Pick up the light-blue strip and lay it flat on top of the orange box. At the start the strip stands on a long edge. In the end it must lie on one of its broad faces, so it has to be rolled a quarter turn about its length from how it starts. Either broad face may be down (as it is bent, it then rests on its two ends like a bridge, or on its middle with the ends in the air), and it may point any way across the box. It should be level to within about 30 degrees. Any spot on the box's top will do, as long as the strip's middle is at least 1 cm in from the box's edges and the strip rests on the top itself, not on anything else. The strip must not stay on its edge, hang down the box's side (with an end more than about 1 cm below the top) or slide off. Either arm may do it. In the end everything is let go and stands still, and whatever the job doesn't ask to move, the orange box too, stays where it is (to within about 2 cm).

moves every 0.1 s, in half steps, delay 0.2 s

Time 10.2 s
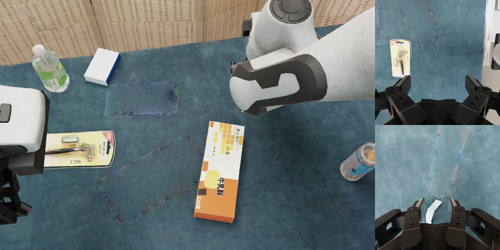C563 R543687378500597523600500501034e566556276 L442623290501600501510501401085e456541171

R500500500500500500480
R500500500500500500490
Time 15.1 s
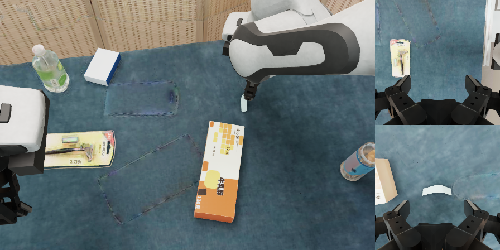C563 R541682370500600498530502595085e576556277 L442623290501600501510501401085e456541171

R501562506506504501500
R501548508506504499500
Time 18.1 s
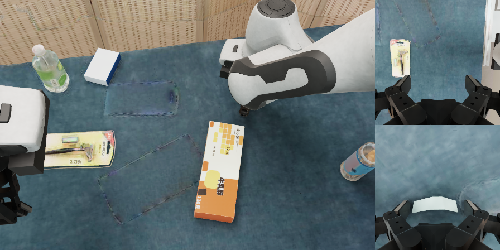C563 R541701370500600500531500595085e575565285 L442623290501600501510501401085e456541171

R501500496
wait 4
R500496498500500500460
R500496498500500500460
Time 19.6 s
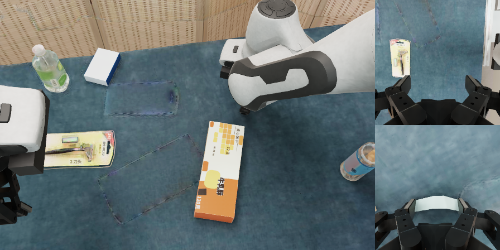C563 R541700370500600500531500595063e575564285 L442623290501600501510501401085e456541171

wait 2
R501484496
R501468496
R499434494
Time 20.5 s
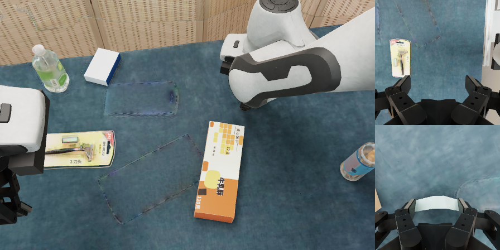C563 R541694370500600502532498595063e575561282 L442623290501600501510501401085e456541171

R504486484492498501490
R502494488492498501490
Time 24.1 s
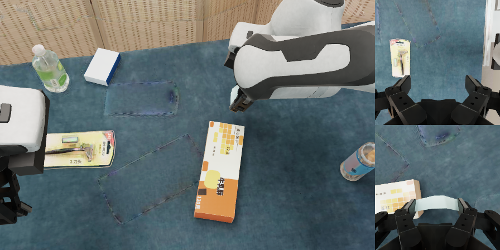C563 R530675356472596505530504595063e582547266 L442623290501600501510501401085e456541171

R490508405521502536490
R494520408521504536490
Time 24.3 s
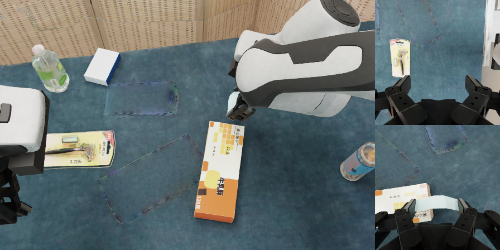C563 R527672350463592508530503595063e584544261 L442623290501600501510501401085e456541171

R498536421520504538490
R494544436518502539490
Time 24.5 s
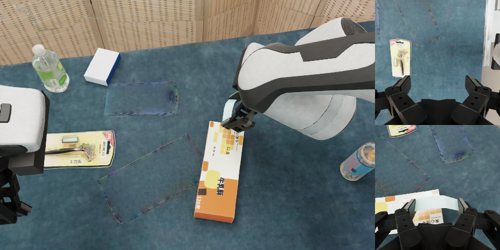C563 R524672344453587513530502595063e588543258 L442623290501600501510501401085e456541171

R489540456513502534490
R484540471509504532490
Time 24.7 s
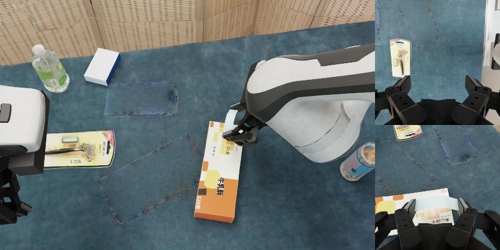C563 R525673338447583517530500595063e596545258 L442623290501600501510501401085e456541171

R483538481508504526490e637624544
R483536481507502519490e608610535
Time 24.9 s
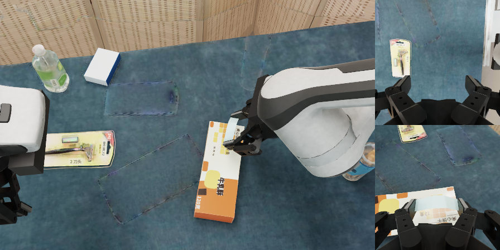C563 R525676335441578519530499595063e608551261 L442623290501600501510501401085e456541171

R487536480506502515490
R489534478502504512490
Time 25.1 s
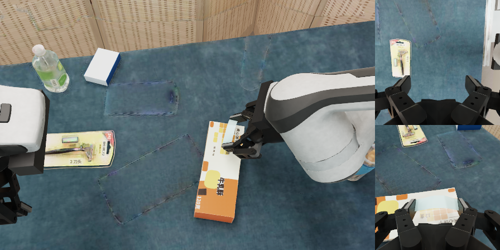C563 R524678335436574521530499595063e616558264 L442623290501600501510501401085e456541171

R493532481501504508490
R495532483
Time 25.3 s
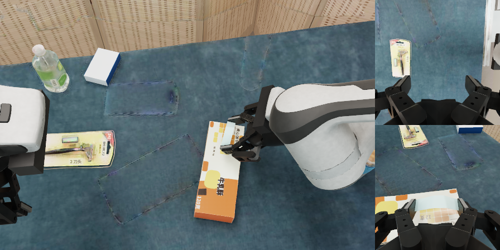C563 R523680335433571522530499596063e622564266 L442623290501600501510501401085e456541171

R499532484
R500530486
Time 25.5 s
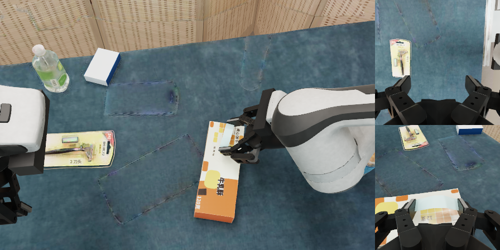C563 R522681334431569522530500595063e625568267 L442623290501600501510501401085e456541171

R500526486
R498522488
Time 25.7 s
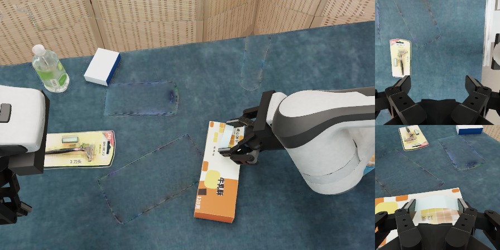C563 R522682334431569522531501595063e626569267 L442623290501600501510501401085e456541171

R498520488
R500520488
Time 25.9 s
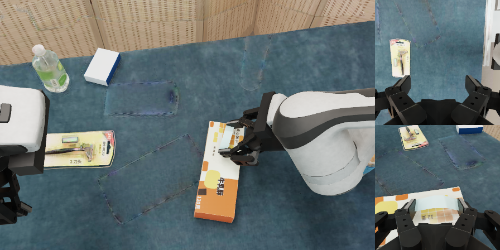C563 R522682334430568522531501595063e627570267 L442623290501600501510501401085e456541171

R500520488
R500520488
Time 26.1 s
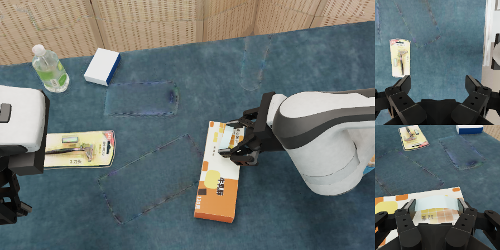C563 R522683334430568522531501595063e627570267 L442623290501600501510501401085e456541171

R500520488
R500520488
R498518488
R496512489
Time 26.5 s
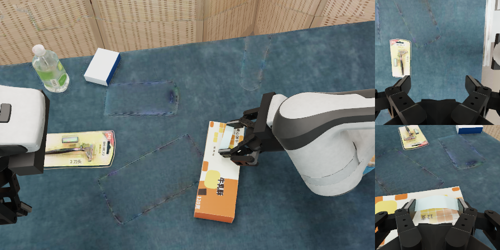C563 R523683334431569522531500595063e627571268 L442623290501600501510501401085e456541171

R497506493
hold
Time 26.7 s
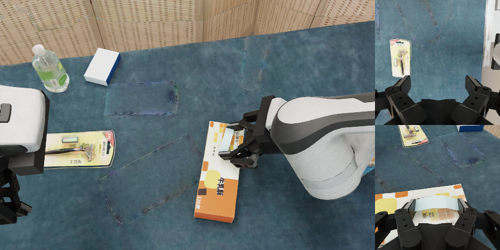C563 R523685333431569523531499595063e627572268 L442623290501600501510501401085e456541171

hold
hold
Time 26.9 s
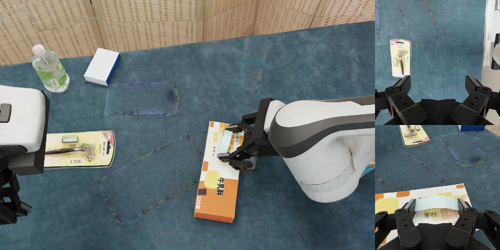C563 R522685332431569523531499595063e627573269 L442623290501600501510501401085e456541171

hold
hold
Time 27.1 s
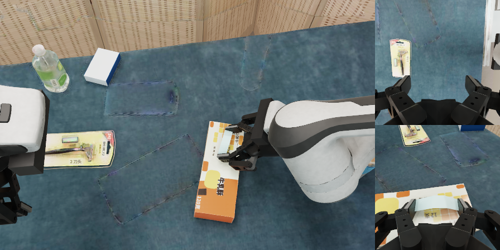C563 R522685332431569523531499595063e627573269 L442623290501600501510501401085e456541171

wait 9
R502498500500500498522
R502498500500500498522
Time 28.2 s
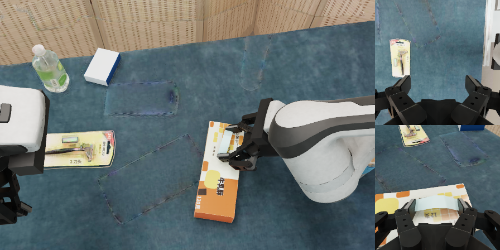C563 R522685332431569523531499595063e627573269 L442623290501600501510501401085e456541171

R500498500500500498522
R500498500500500500515
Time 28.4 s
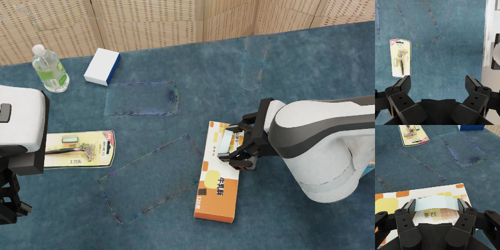C563 R522685332432569523531499595066e627572269 L442623290501600501510501401085e456541171

R498498498500500500507
hold
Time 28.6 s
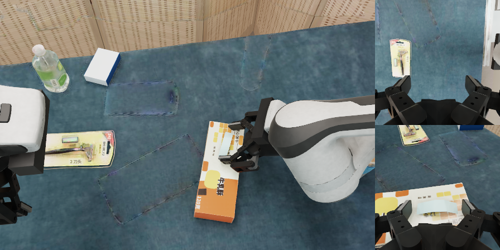C563 R523685333432570523531499595082e627572269 L442623290501600501510501401085e456541171

hold
hold
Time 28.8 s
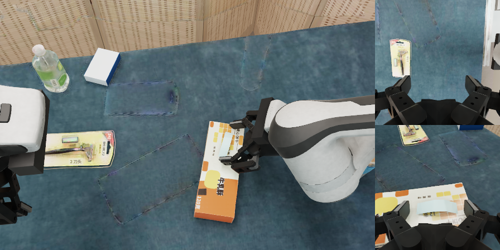C563 R523685333432570523531499595085e627572269 L442623290501600501510501401085e456541171

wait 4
R498486498
R501472496
R513440492
R528414488
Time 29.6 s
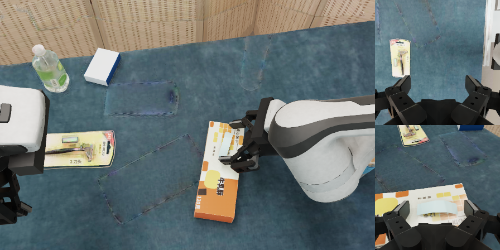C563 R522684333432569523531499595085e627572268 L442623290501600501510501401085e456541171

R544396480
R555392474495498495500
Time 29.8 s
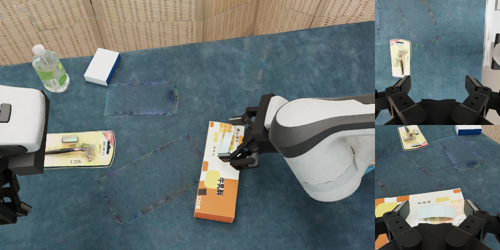C563 R522680333431568525532498595085e627569266 L442623290501600501510501401085e456541171

R545430473495498493500
R532470475493498493500e486450435
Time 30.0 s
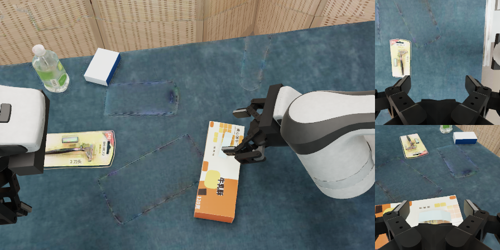C563 R524670334430567525532498595085e628563258 L442623290501600501510501401085e456541171

R516500478493498495500e492478474
R502506484494498499500
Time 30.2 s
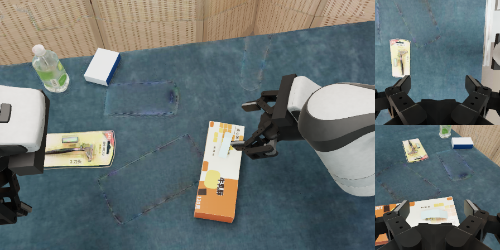C563 R528664333431568525532497595085e627557250 L442623290501600501510501401085e456541171

R500504490
R501502494
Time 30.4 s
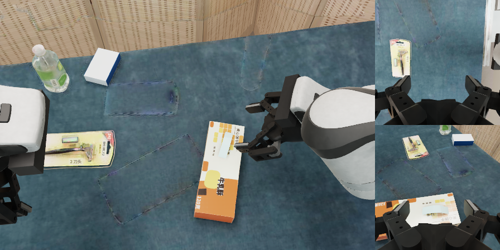C563 R529664331432570525532498595085e626555248 L442623290501600501510501401085e456541171

R503500496
R503500496
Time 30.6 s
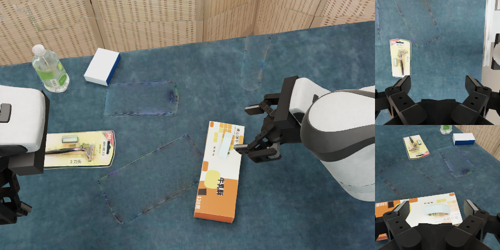C563 R528664331432570524532499595085e626555248 L442623290501600501510501401085e456541171

R503500496
R503500496
R503500496
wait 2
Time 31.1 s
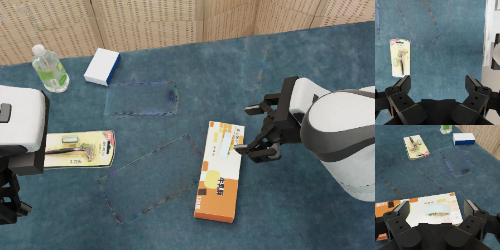C563 R528664331432570524532499595085e626555248 L442623290501600501510501401085e456541171

hold
hold
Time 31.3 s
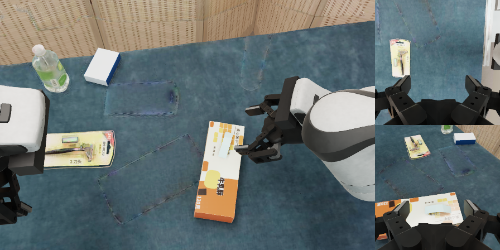C563 R529664330432570523532499595085e626555248 L442623290501600501510501401085e456541171

hold
hold
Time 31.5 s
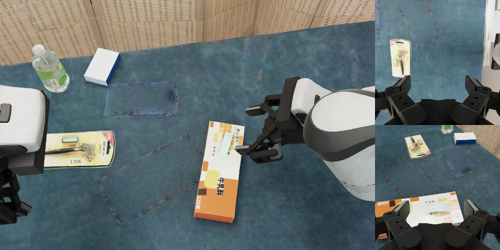C563 R529664330432570523532500595085e626555247 L442623290501600501510501401085e456541171

hold
hold
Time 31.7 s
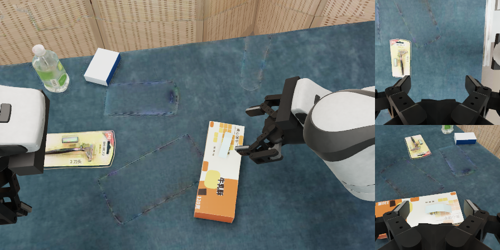C563 R529664330432570523532500595085e626555247 L442623290501600501510501401085e456541171

hold
hold
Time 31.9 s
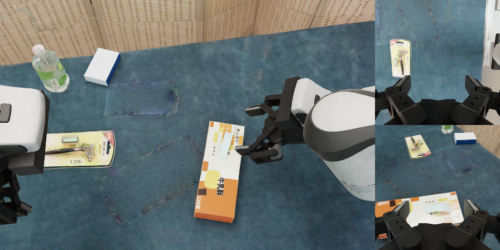C563 R529664330432570523532500595085e626555247 L442623290501600501510501401085e456541171

hold
hold
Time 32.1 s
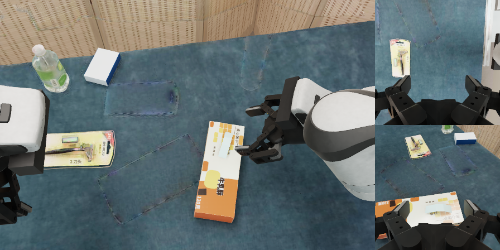C563 R529664330432570523532500595085e626555247 L442623290501600501510501401085e456541171

hold
hold
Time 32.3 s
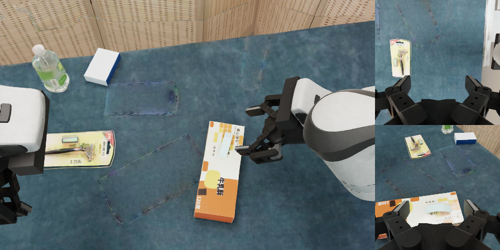C563 R529664330432570523532500595085e626555247 L442623290501600501510501401085e456541171

hold
hold
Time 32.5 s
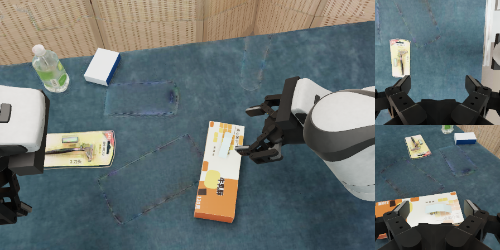C563 R529664330432570523532500595085e626555247 L442623290501600501510501401085e456541171

done
